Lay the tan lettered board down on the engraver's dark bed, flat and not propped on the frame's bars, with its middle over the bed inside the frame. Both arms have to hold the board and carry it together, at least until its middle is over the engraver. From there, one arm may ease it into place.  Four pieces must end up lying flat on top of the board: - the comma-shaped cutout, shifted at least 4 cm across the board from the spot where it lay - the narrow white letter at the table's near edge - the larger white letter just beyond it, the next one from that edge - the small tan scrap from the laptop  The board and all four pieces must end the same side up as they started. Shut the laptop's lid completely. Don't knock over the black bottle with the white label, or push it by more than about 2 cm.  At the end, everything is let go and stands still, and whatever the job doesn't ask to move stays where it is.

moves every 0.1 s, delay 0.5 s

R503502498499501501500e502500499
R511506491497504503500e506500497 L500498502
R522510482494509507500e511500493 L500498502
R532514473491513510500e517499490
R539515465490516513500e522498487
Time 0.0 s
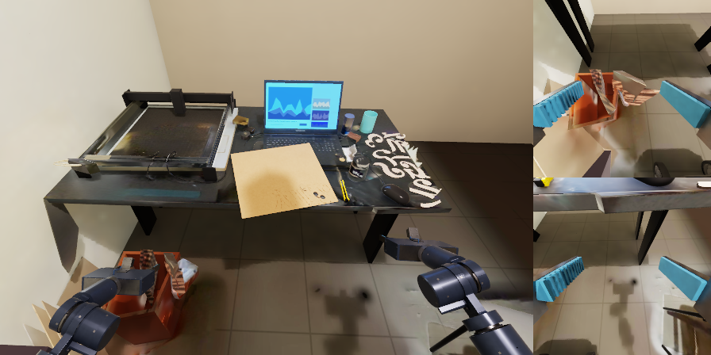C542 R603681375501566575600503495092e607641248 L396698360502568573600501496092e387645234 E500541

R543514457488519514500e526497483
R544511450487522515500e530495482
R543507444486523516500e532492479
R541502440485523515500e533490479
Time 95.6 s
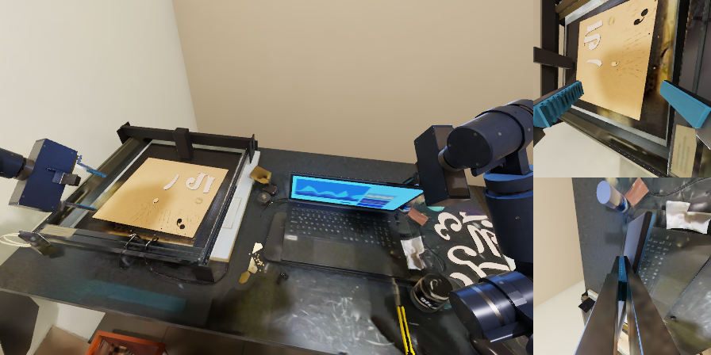C541 R590612374500587549500549413000e605600298 L380625378541581541493547412092e334567279 E500541

R500502497
R499502497499500500500
R500501498
R500501498499500500500
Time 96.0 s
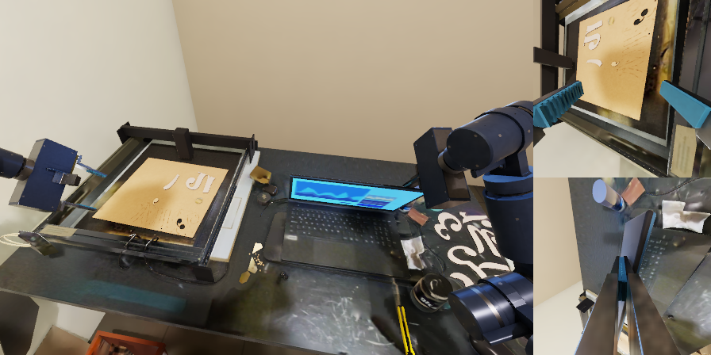C541 R590613373500588548500548412000e605600298 L380625378541581541493547412092e334567279 E500541

R499502498
R499502498
R500501498499500500500
R500501497
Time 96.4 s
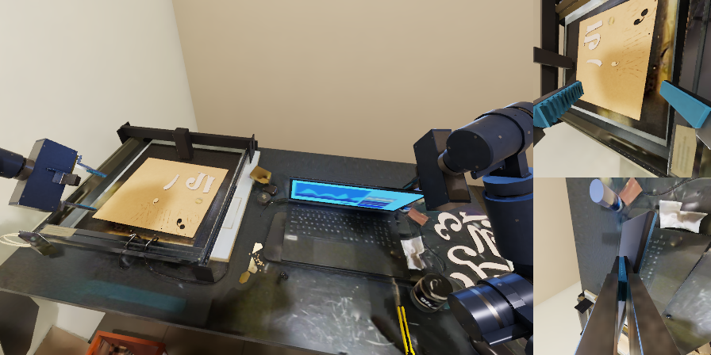C541 R590614372500588547500547412000e605600297 L380625378541581541493547412092e334567279 E500541

R499501497
R499502498
R500501498499500500500
R500501498
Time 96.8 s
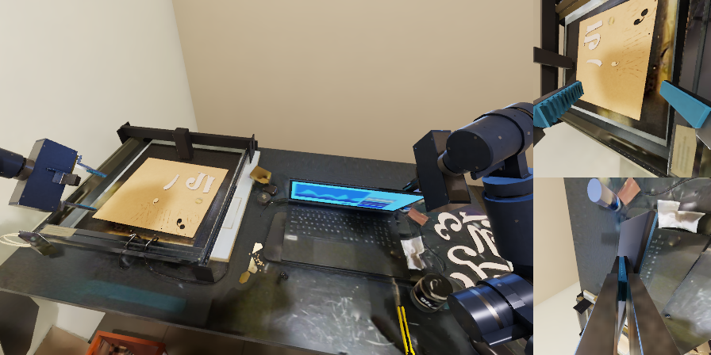C541 R589614371500589546500546411000e605601297 L380625378541581541493547412092e334567279 E500541

hold
hold
hold
hold
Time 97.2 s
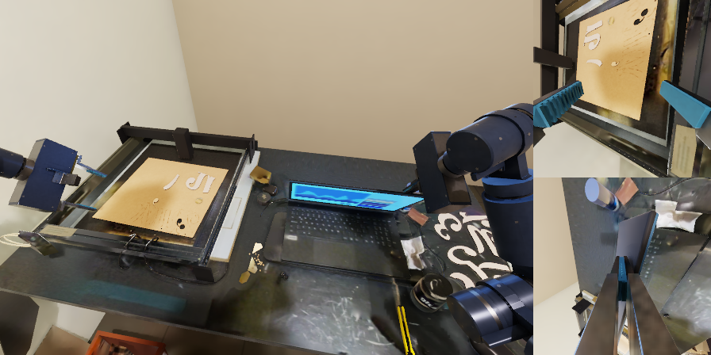C541 R589615370500589545500545411000e604601297 L380625378541581541493547412092e334567279 E500541

R500512496499500500500e505506496
R499542485496501499500e516522482
R496576468492501499500e528536467
R492594449488500500500e533540456
R490589440486499501500e530533456
R493560453490499501500e520520469
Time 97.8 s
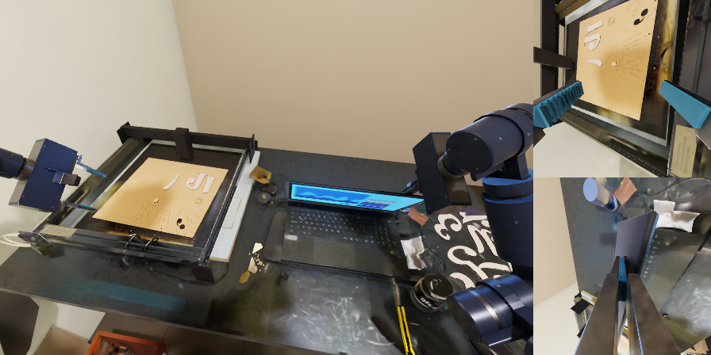C541 R589616369500590545500545410000e606603295 L380625378541581541493547412092e334567279 E500541

R498523480496499500500e508507487
R500505496
hold
hold
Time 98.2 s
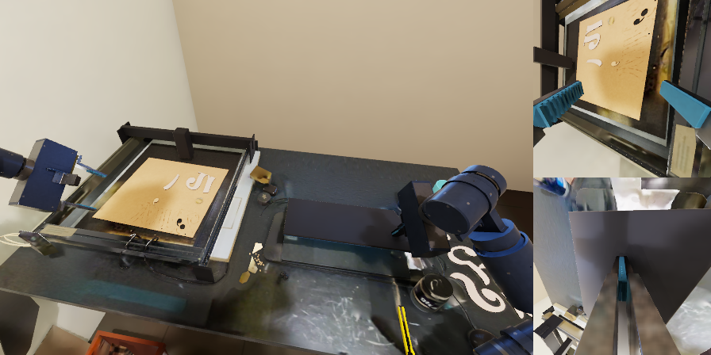C541 R586647353500595532499532405000e615614283 L380625378541581541493547412092e334567279 E500541

hold
R500501500
R500502501
R500503501
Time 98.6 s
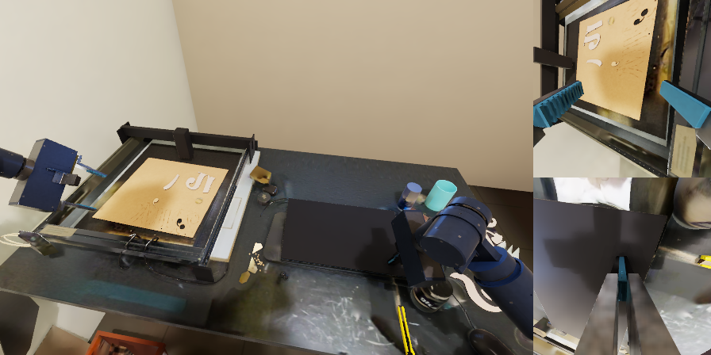C541 R584658344500597526500526403000e619619276 L380625378541581541493547412092e334567279 E500541

R500502500
hold
R500501500
R500502500
R500502500
hold
R501502500
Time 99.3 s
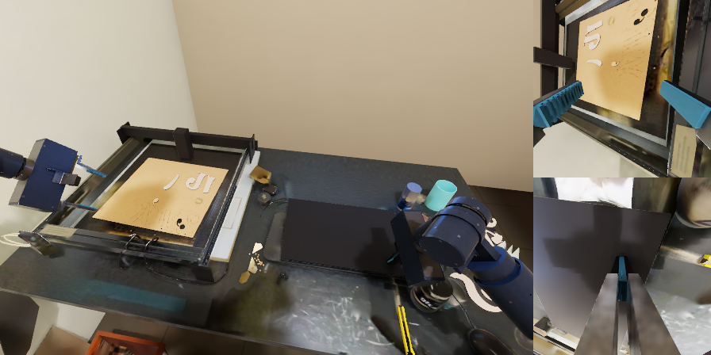C541 R584658344499597526500526403000e619619276 L380625378541581541493547412092e334567279 E500541

R501502500
R500502500
hold
hold
R500502500
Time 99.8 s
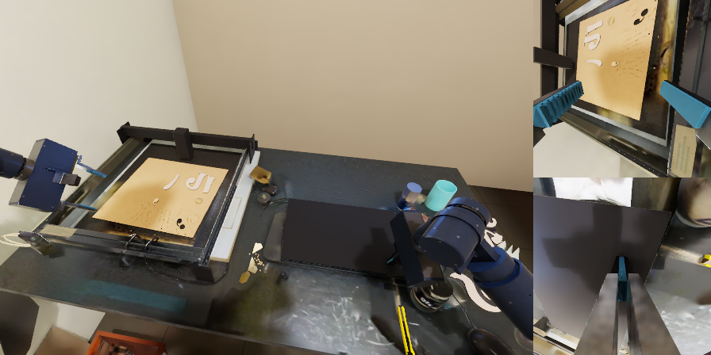C541 R584659344499597526500526403000e619619276 L380625378541581541493547412092e334567279 E500541

R500502500
hold
R500502500
R500502500
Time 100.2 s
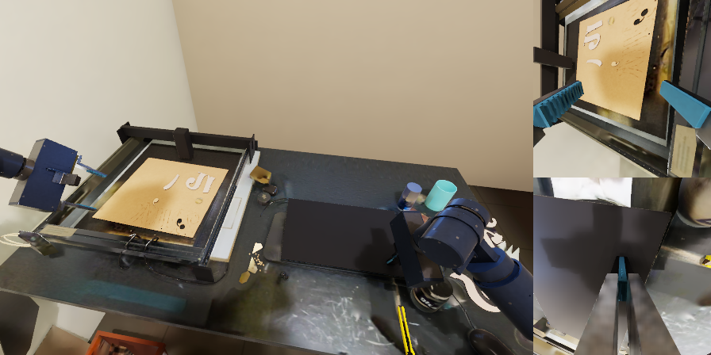C541 R584659344499597526500526403000e619619276 L380625378541581541493547412092e334567279 E500541

R500502500
R500502500
hold
R500500500
hold
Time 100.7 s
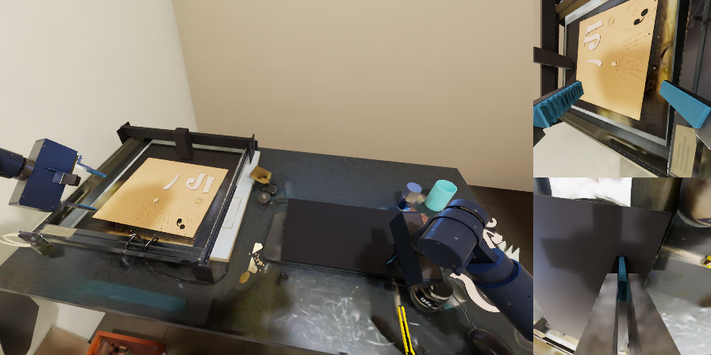C541 R584660344499597526500526403000e619619276 L380625378541581541493547412092e334567279 E500541

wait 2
R499485495500500500540
R499468491500500500540
R499460489500500500540
R497456487500500500540
R498459488500500500540
R499463489500500500521
R499480495e503488511
R499496499e508494504
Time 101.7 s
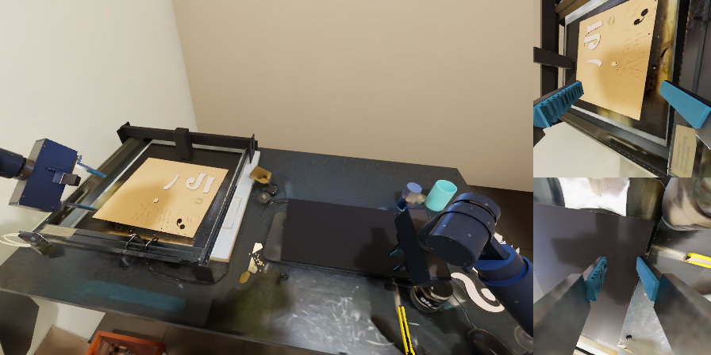C541 R584650341500597525500525403051e618617279 L380625378541581541493547412092e334567279 E500541

hold
hold
hold
hold
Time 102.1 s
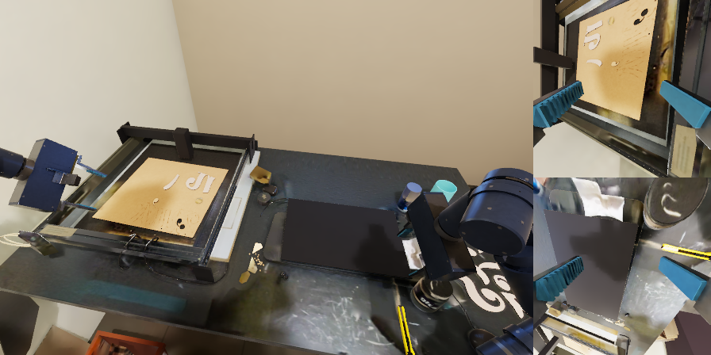C541 R583635337500597526500526403092e615613285 L380625378541581541493547412092e334567279 E500541

hold
hold
hold
hold
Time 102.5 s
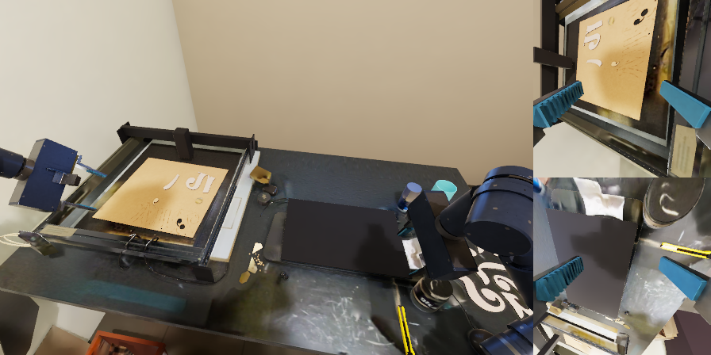C541 R583635336500597525500525403092e617611286 L380625378541581541493547412092e334567279 E500541

hold
hold
hold
hold
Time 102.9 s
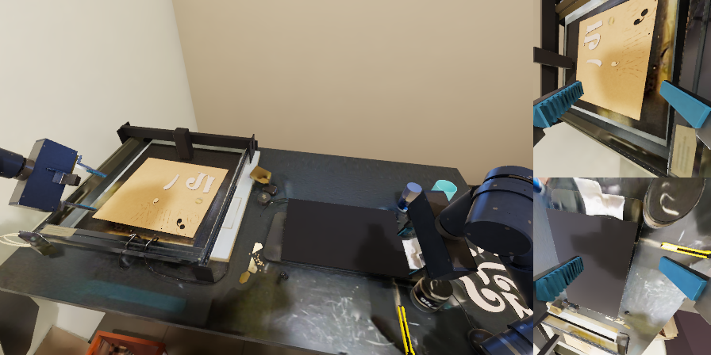C541 R583635336500597525500525403092e617611286 L380625378541581541493547412092e334567279 E500541

hold
hold
hold
hold
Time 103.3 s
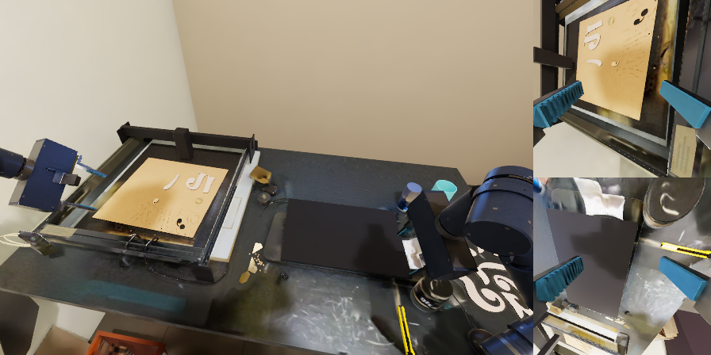C541 R583635336500597525500525403092e617611286 L380625378541581541493547412092e334567279 E500541

done
